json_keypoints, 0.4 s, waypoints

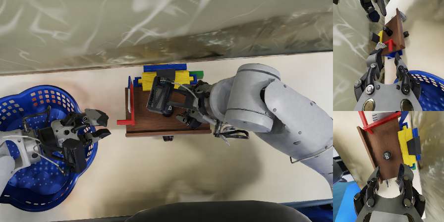R 415 -11 170, 21 44 -87, 97 -23 11, 50. L 373 173 150, 36 -89 -29, -68 -3 -73, 30. Camera 189 27 908, 28 0 -96, 0 -100 0
{"right": {"points": [389.7, -63.5, 274.8, 380.9, -2.5, 166.1, 448.4, -18.9, 173.9]}, "left": {"points": [330.2, 279.3, 184.9, 355.9, 171.9, 131.6, 390.1, 173.6, 168.4]}}

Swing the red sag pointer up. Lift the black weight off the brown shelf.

{"right": {"points": [391.6, -44.2, 275.7, 378.8, 14.3, 166.0, 447.2, 1.6, 173.5]}, "left": {"points": [328.6, 279.0, 182.6, 353.7, 171.4, 129.5, 388.1, 173.0, 166.2]}}
